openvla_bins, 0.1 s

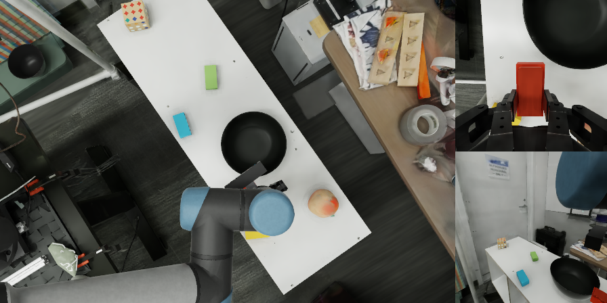R 75 115 904, 0 4 100, 81 -59 3, 29. Camera 1026, 0 -4 -100

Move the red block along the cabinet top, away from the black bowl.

126 120 129 128 128 128 0
